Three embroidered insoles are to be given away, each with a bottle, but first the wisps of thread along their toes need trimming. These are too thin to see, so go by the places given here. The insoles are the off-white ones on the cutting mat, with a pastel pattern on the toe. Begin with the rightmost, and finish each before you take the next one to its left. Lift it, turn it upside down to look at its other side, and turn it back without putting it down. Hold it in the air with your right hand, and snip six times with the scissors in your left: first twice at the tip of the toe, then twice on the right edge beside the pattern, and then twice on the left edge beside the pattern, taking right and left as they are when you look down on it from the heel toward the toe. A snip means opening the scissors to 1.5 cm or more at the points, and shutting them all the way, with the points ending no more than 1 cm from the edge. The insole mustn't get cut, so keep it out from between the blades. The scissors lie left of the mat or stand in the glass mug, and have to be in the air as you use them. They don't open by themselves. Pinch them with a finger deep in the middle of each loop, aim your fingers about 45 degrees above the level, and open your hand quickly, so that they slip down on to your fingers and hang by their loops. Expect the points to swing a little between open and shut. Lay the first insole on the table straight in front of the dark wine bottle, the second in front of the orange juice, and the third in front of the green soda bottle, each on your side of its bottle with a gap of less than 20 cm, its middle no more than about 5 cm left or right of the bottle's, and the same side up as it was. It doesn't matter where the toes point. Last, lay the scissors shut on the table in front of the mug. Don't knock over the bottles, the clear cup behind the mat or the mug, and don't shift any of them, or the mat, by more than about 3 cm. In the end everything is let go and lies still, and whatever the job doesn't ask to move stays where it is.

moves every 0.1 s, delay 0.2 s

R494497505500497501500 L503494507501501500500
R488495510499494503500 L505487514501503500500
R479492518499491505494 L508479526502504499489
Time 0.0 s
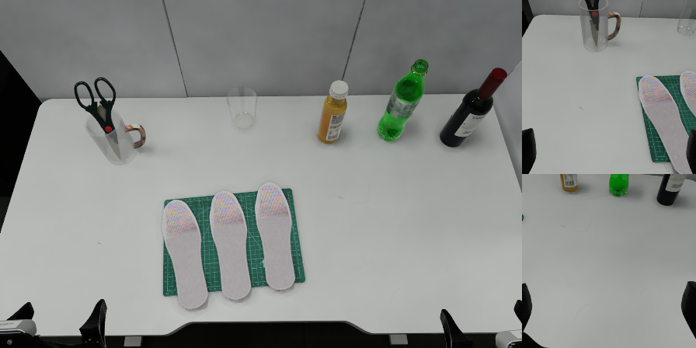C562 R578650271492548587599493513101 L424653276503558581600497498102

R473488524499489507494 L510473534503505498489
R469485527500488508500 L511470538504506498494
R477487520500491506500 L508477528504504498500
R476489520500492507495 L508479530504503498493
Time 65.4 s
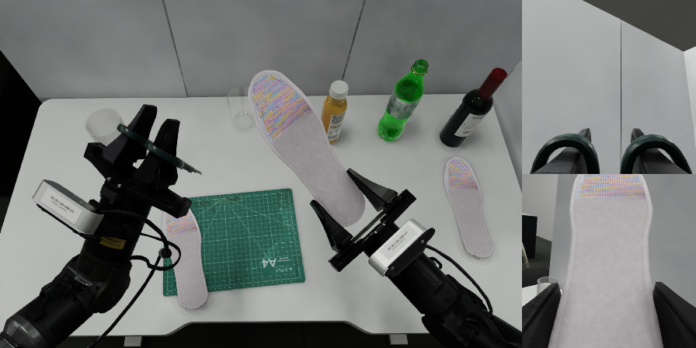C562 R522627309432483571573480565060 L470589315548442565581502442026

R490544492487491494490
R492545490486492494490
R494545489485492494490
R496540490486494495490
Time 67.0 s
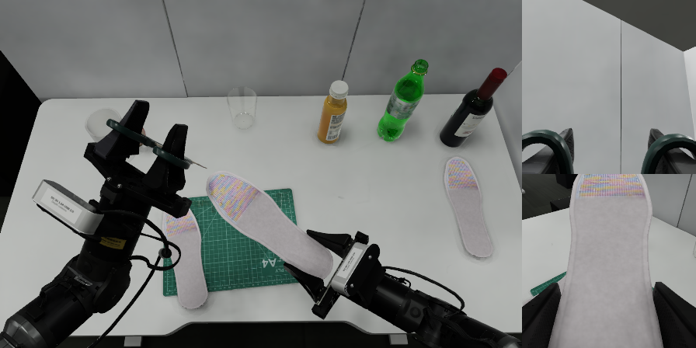C562 R513656297419521555556498583060 L470589315548442565581502442049

R494493496
R496495497
R497496499
R498496499
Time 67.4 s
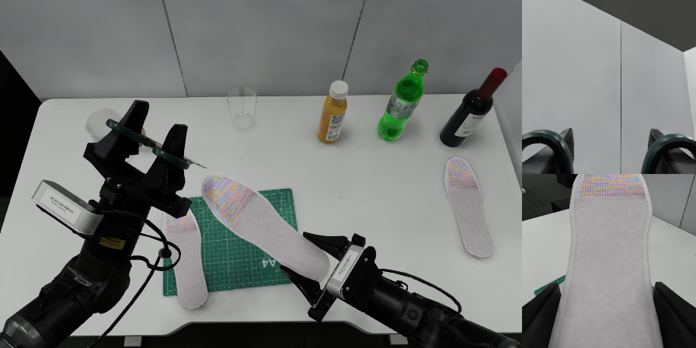C562 R511655296419521555556498583060 L470589315548442565581502442049

R498496499
R498496499
R499496500
R499497500
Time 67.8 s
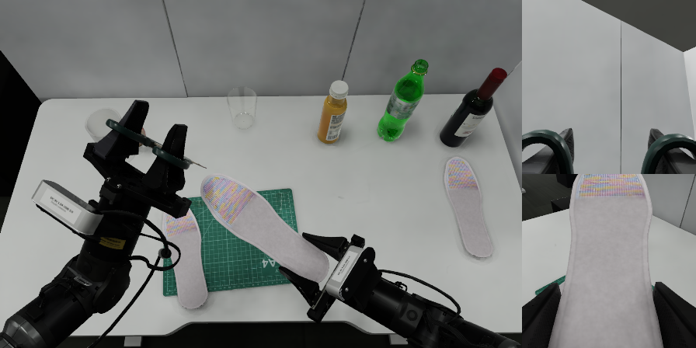C562 R511655296419521555556498583060 L470589315548442565581502442049

R499498500
hold
hold
R500495499
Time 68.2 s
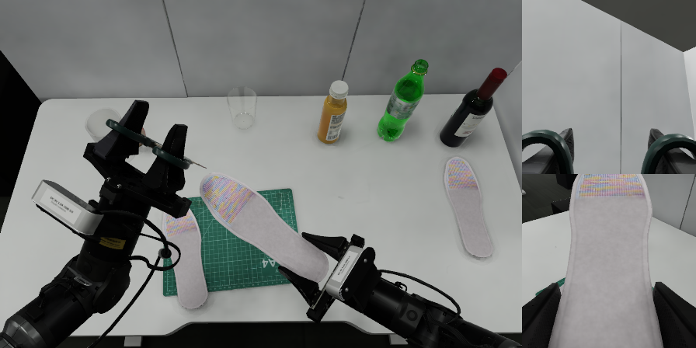C562 R511655296419521555556498583060 L470589315548442565581502442049

R500491497
R500493498
hold
R501502500
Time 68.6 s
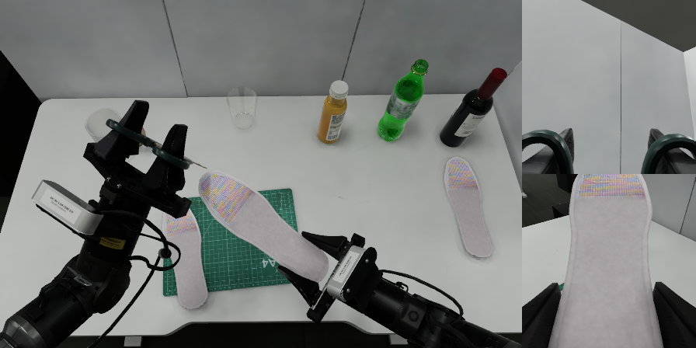C562 R511652295419519555556498583060 L470589315548442565581502442049

R501503500
R501502500
R500502500
hold
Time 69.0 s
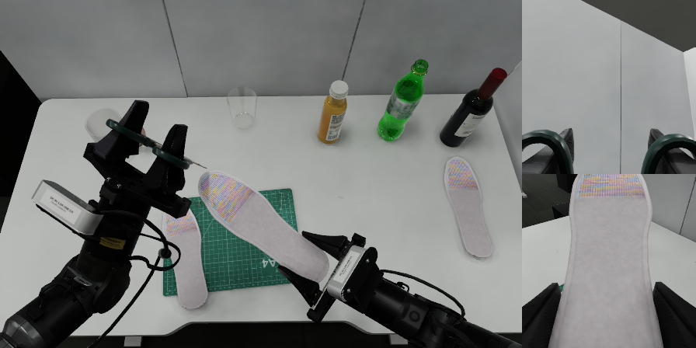C562 R511652295419519555556498583060 L470589315548442565581502442049

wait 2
R500503501
R501506501
R501505501
R500505500
R500506500
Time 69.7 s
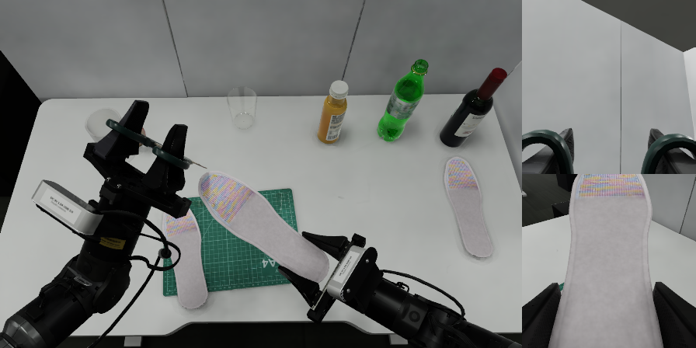C562 R511652295419519555556498583060 L470589315548442565581502442049

R500506500
R501506500
R501506501
R501505500
R501503501
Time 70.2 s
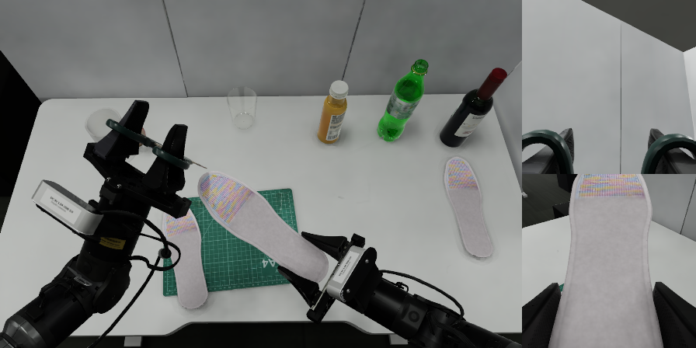C562 R511653295419519555556498583060 L470589315548442565581502442049

hold
hold
hold
hold
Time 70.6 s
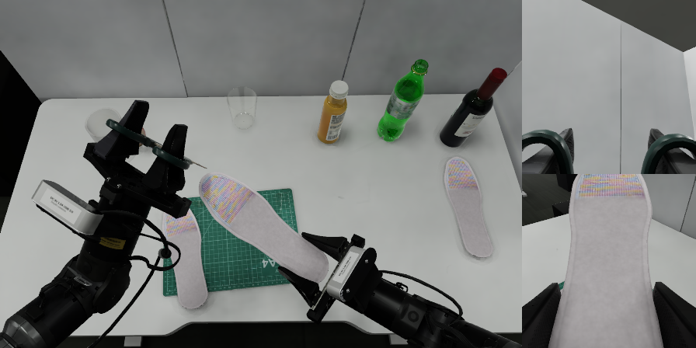C562 R511653296419520555556498583060 L470589315548442565581502442049

hold
L500500500500500500460
L500500500500500500460
L500500500500500500472
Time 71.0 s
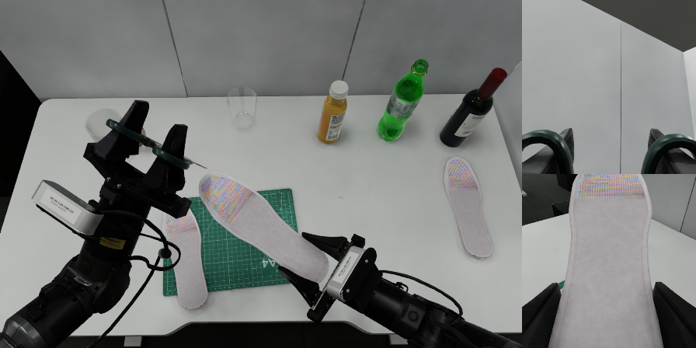C562 R511653296419520555556498583060 L470589315548442565581502442036

L500500500501500500482
L500500500500500500482
L500500500500500500482
L500500500500500500525
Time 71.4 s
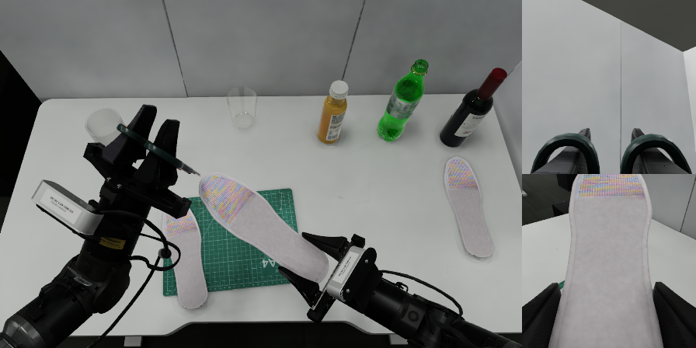C562 R511653296419520555556498583060 L470589315549442565581502442026

L500500500500500500525
L500500500500500500519
hold
hold
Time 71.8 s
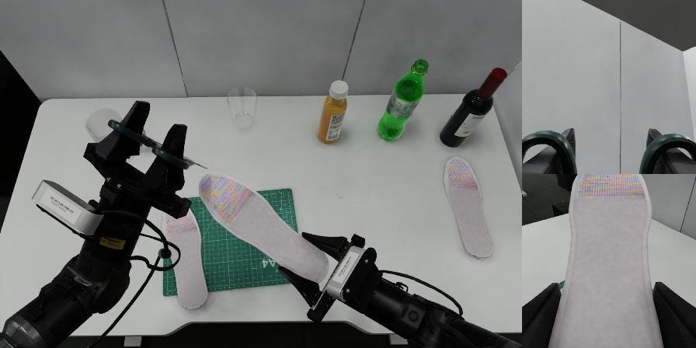C562 R511653296419520555556498583060 L470589315549442565581502441049

hold
hold
L500499500500500500460
L500499500500500500460
L500499500500500499472
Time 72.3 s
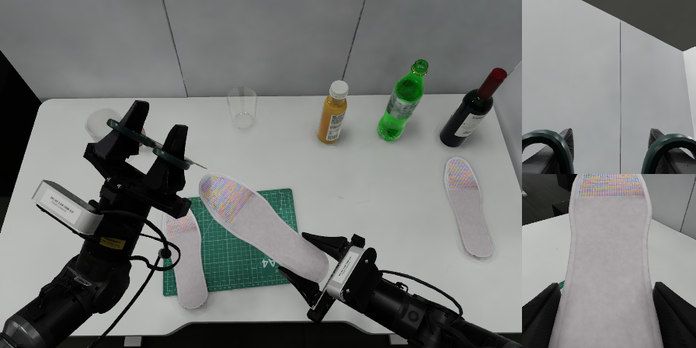C562 R511653296419520555556498583060 L470589315549442565581502441043

L500499500500500499482
L500499500501500500482
L500499500501499500482
hold
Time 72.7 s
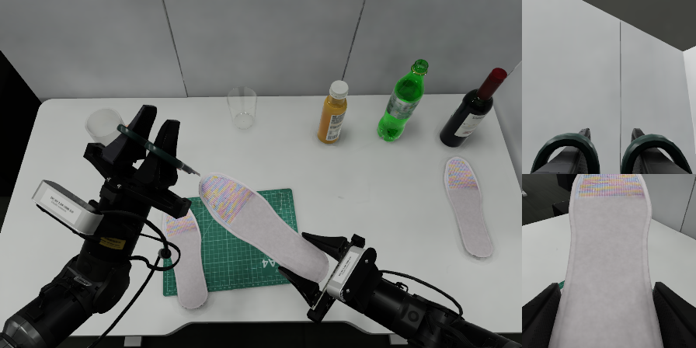C562 R511653296419520555556498583060 L470589315549442565581502441026

hold
hold
hold
hold
hold
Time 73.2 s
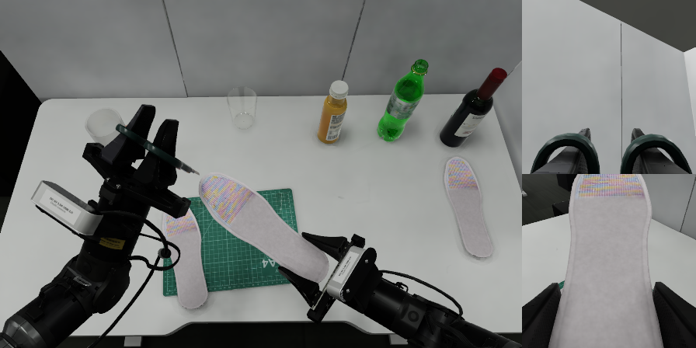C562 R511653296419520555556498583060 L470589315548441565581503442026

hold
R492499498 L501501501499501500525
R485499497 L500501501499501500525
R478495496 L500501501499500500519
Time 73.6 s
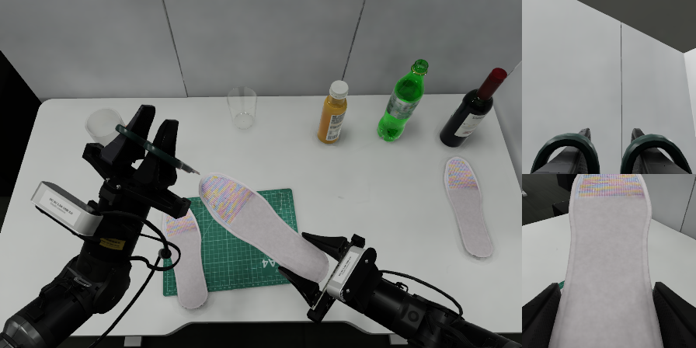C562 R511654295419520555556498583060 L470588315548441565582503442031

R476490497
R478489497
R483492498
R487492498
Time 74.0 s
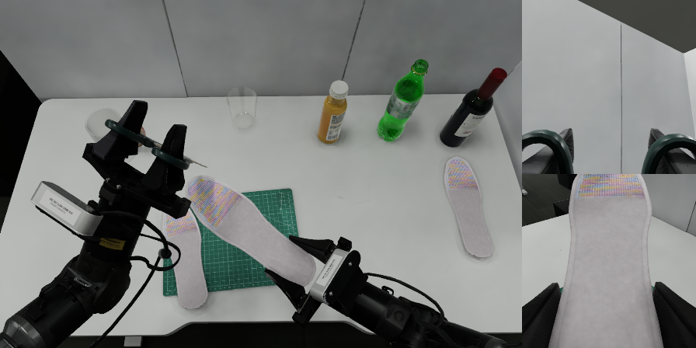C562 R504653294419520555556499583060 L470588315548441565581502442049

R489490498
R489490498
R490492498
R490493498
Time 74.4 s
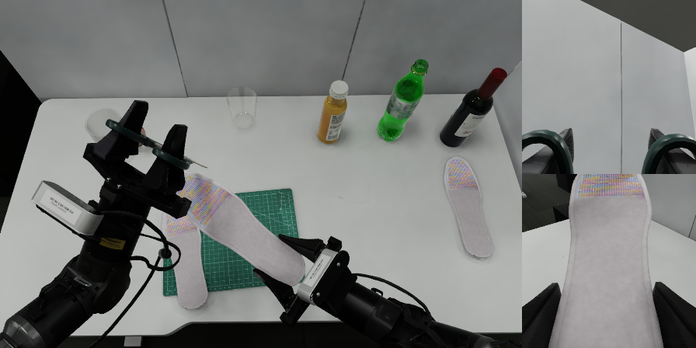C562 R501651294419519556557498582060 L470589315548442565581502442050

R491493497
R492493497
R494495497
R495497497
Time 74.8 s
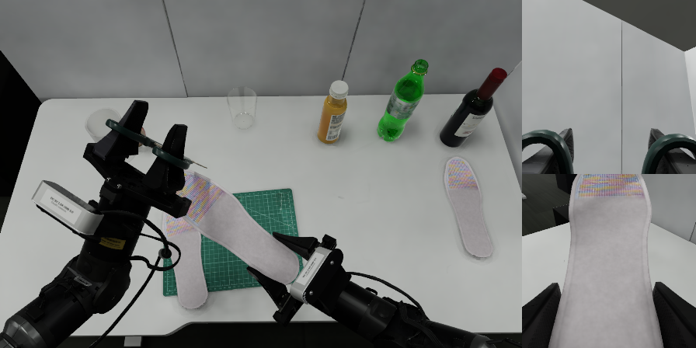C562 R499649294419519556557498582060 L470589315548442565581502442050

R496499497
R496499497
R497498498
R497497498
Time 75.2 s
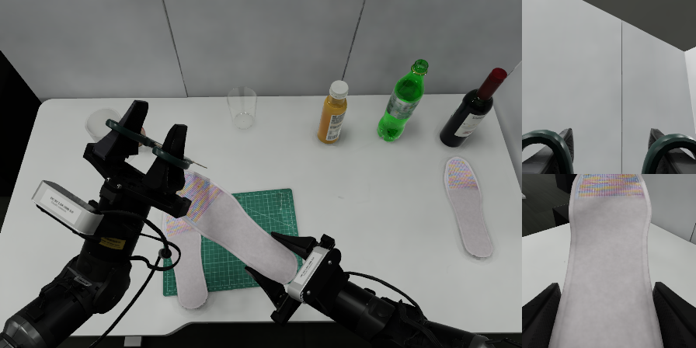C562 R498649294420520556557498582060 L470589315548442565581502442050

R498498498
R498499498
hold
hold
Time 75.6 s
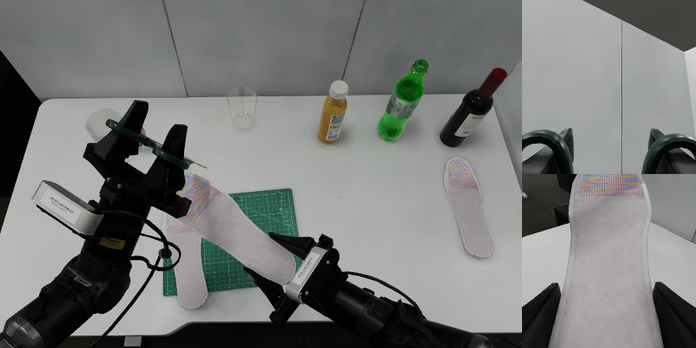C562 R497648294419520555556498583060 L470589315548442565581502442050

hold
hold
L500500500501500500460
L500500500501500500460
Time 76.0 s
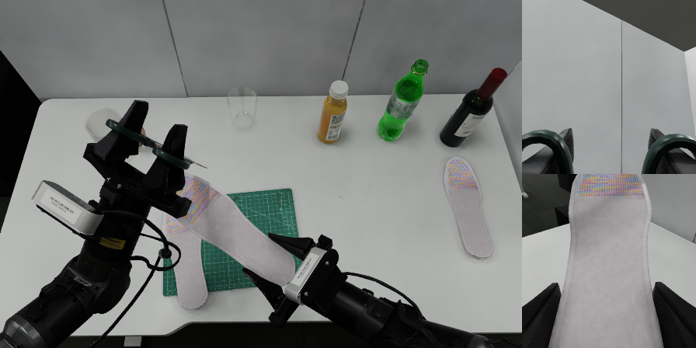C562 R497648294419520555556498583060 L470589315548442565581502442050

L500500500501500500472
L500500500501500500482
L500500500501500500482
L500500500500500500482
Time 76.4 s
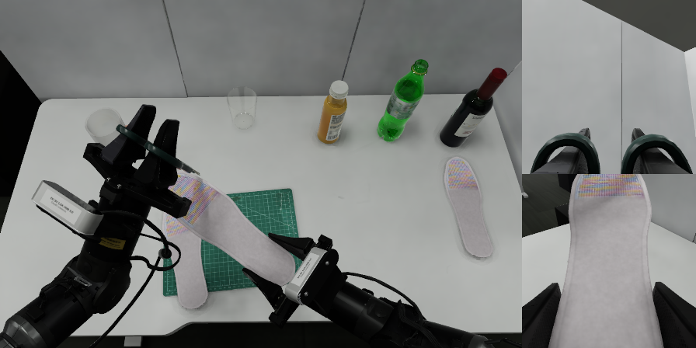C562 R497648294419520555556498583060 L470589315548441565581502442027

L500500500500500500524
L500501500500500500524
L500500500500500500519
hold
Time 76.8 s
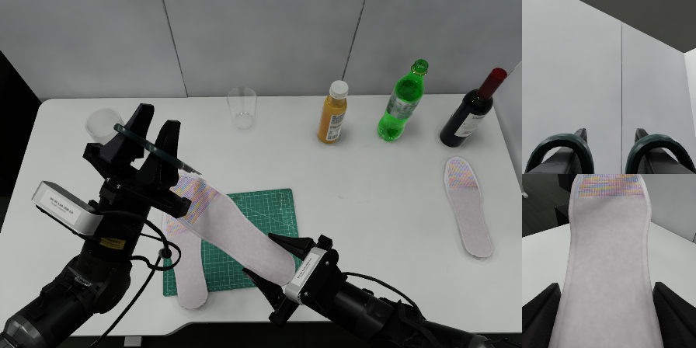C562 R497648294419520555556498583060 L470589315548441565581502442039

hold
hold
hold
L500501500500500500460
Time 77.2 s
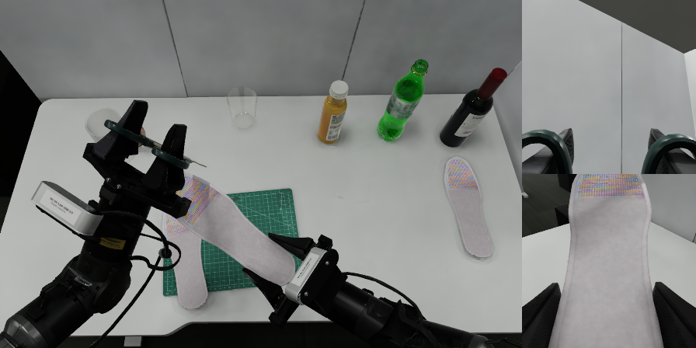C562 R497648294419520555556498583060 L470588315548441565581502442049

L500501500500500500460
L500500500500500500472
L500500500500500500482
L500501500500500500482
